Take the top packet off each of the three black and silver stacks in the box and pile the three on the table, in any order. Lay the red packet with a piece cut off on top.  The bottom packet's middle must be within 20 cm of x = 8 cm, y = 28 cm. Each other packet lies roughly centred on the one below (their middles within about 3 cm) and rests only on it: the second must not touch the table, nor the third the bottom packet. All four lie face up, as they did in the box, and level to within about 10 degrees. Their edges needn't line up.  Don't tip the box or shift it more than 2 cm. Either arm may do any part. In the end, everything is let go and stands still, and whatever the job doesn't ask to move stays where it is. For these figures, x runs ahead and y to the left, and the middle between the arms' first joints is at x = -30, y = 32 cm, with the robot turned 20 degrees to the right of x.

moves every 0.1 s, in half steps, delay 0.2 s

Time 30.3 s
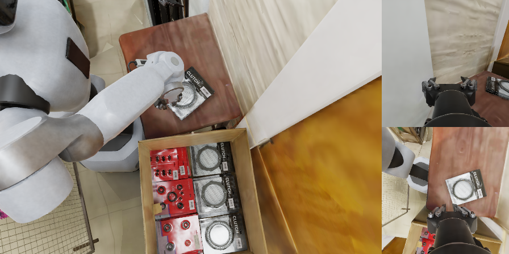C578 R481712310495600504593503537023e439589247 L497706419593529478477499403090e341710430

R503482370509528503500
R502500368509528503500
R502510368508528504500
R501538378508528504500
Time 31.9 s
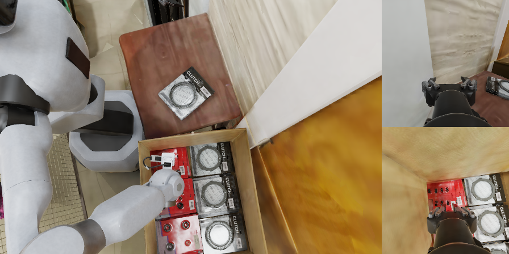C578 R477768261494598519600506501023e435624212 L497706419593529478477499403090e341710430

R501512497
R503502498
hold
hold
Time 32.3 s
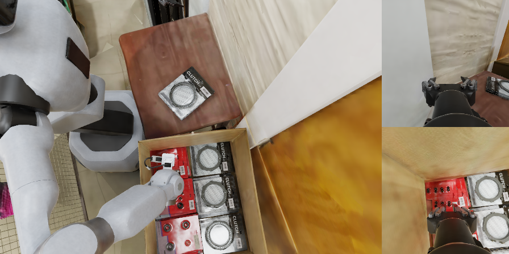C578 R477772261494598519600506500023e438628212 L497706419593529478477499403090e341710430

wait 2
R502508496
R501516497
R502520499
R500518500
R503512501
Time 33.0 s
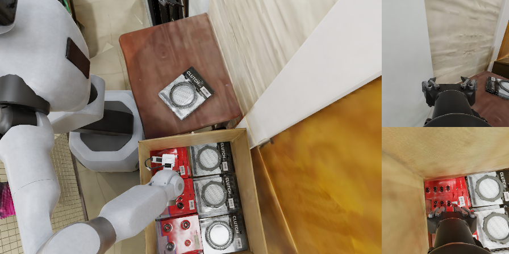C578 R477774261494598518600506501023e439629213 L497706419593529478477499403090e341710430

R501508502
R501502502501500497477
R500500500502500499477
R497500499500500500485
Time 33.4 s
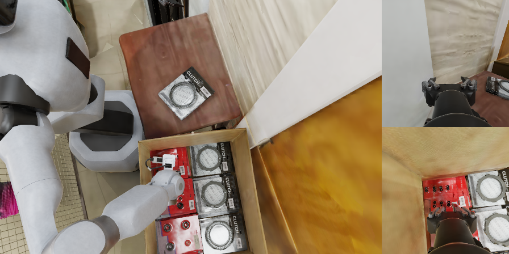C578 R478776261495598518600505501015e440630213 L497706419593529478477499403090e341710430

R499500498498500501489
R500500500500500500489
R498500501500500500489
hold
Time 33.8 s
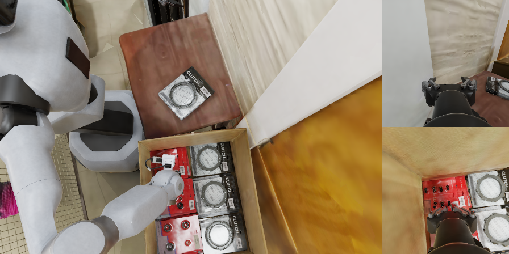C578 R478776261495598518600505501011e440630213 L497706419593529478477499403090e341710430

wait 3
R501492502
R504486502
R520476494
R533468487
R553468478
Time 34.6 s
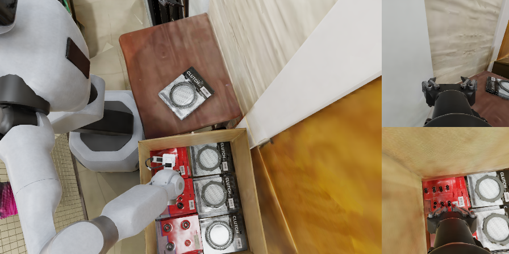C578 R478774261494598518600506501011e440629213 L497706419593529478477499403090e341710430

R562470477
R561472480
R555472484
R532482490
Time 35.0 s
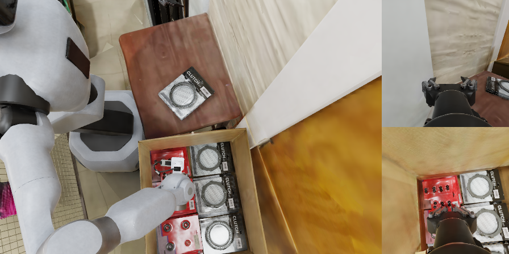C578 R488768257494598518600506501011e440627215 L497706419593529478477499403090e341710430

R515492497
R503498501
hold
hold
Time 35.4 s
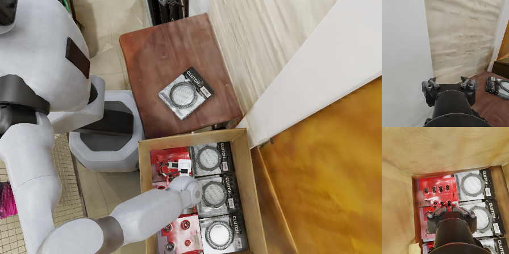C578 R492766256495598518600505501011e440625215 L497706419593529478477499403090e341710430

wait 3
R504478499
R505458497500498500490
R510424493500496500490
R508402490
R516380489501496497490
R515374487502494499490
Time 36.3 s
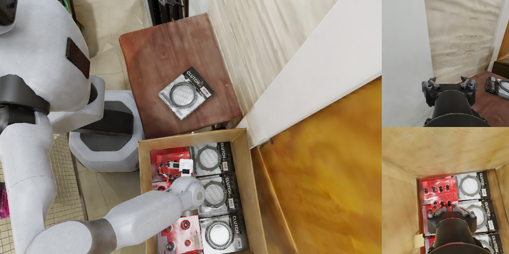C578 R493752255493598518600506503011e436619215 L497706419593529478477499403090e341710430

R518370488502494499490
R521368485501496497490e452470494
R522370504501494497490e467466505
R524372525501490497490
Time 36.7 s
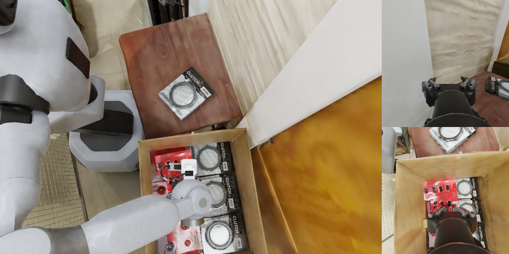C578 R495726253492598519599507507011e427610215 L497706419593529478477499403090e341710430

R522398567501484497490
R522426599501480497490
R512464620500478500490
R508490628501478502490
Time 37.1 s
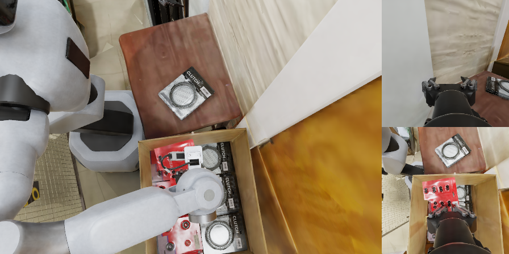C578 R500705265491598519598505517011e427603221 L497706419593529478477499403090e341710430

R506504632501478502490e564470575
R506504632501478502490e565474581
R507502631500478500490
R510504631502478499490
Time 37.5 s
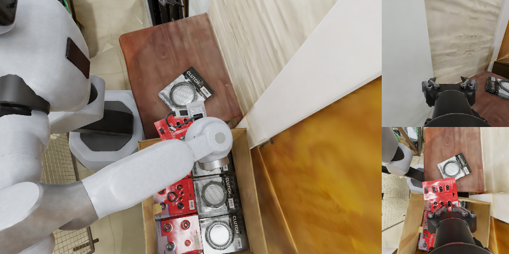C578 R502704295487598518594506534011e441597236 L497706419593529478477499403090e341710430

R508508632503478501490
R510514631503478501490
R511544619503480501490
R509572605500482500490
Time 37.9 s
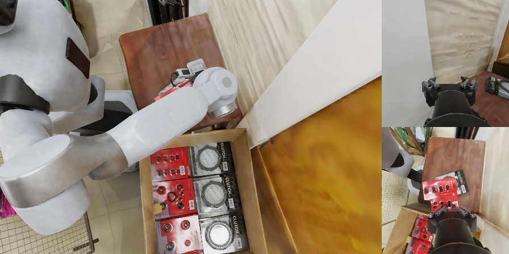C578 R503705318485597517588506547011e452597251 L497706419593529478477499403090e341710430

R505600567501488502490
R503610544501492502490e559570525
R502594513e546566503
R497572509
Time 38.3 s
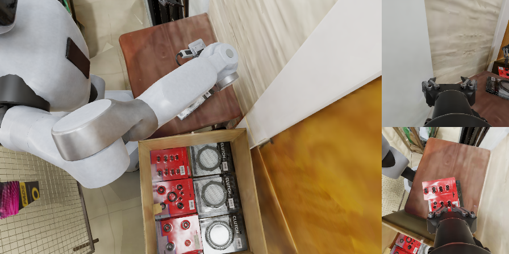C578 R505722333483597516583505555011e463604263 L497706419593529478477499403090e341710430

R502540503
R502528499
R503512498499500498514e507520485
R502506496499500498513e505520482
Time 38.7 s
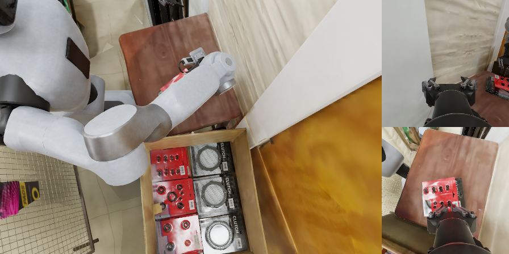C578 R505732335482597517583506555011e468612263 L497706419593529478477499403090e341710430

R498500501501500502511
R496502498
R499504498
hold
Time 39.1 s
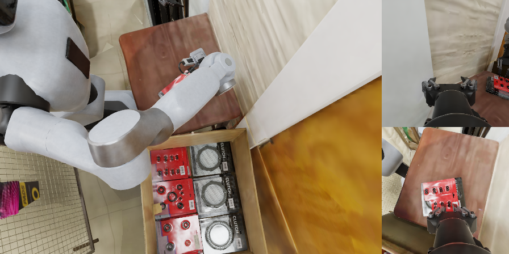C578 R505732335482597516583506555023e469614262 L497706419593529478477499403090e341710430

hold
R501482497
R501462497
R495424486501500497507
R487402475501500497507
R481394462502500499516e449454447
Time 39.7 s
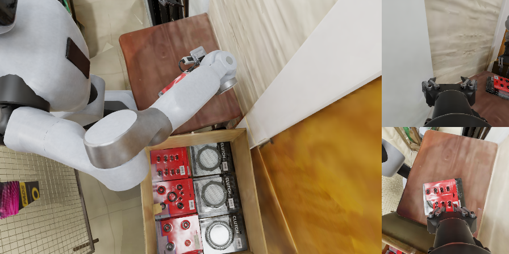C578 R504725334482597516583506556024e466610259 L497706419593529478477499403090e341710430

R475400457500500500512e447458447
R481424465499500498512
R487444477501500497506
R491476487
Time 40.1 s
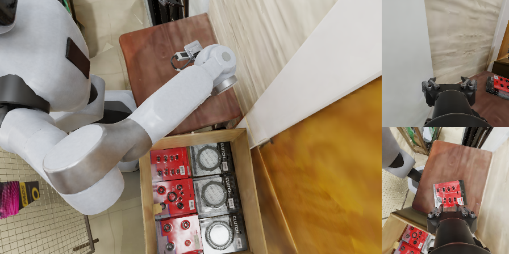C578 R501705326483597516583505556040e458603251 L497706419593529478477499403090e341710430

R497492495
R494502499e497494507
hold
hold
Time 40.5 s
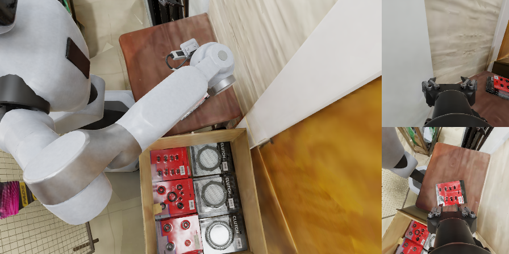C578 R499702325483597517583505555043e454600249 L497706419593529478477499403090e341710430

hold
hold
hold
hold
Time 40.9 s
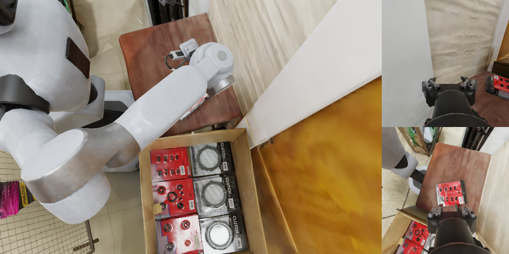C578 R499702325483597516583505555043e454600249 L497706419593529478477499403090e341710430

hold
hold
hold
hold
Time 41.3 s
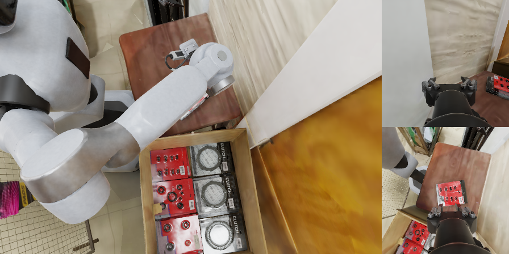C578 R499703325483597516583505555043e454600249 L497706419593529478477499403090e341710430

hold
hold
hold
hold
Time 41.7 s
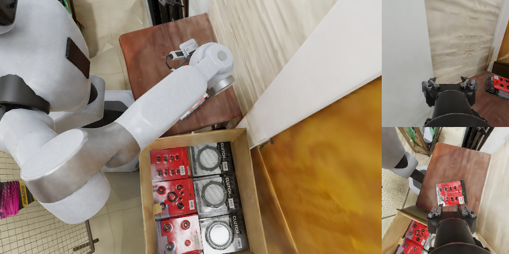C578 R499703325483597516583505555043e454600249 L497706419593529478477499403090e341710430

hold
hold
hold
hold
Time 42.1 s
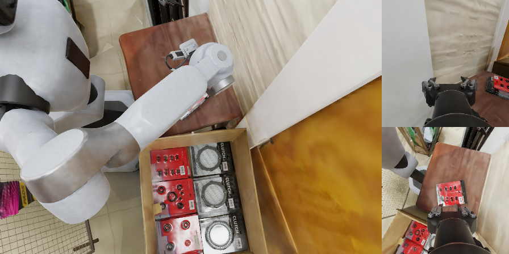C578 R499703325483597516583505555043e454600249 L497706419593529478477499403090e341710430

done
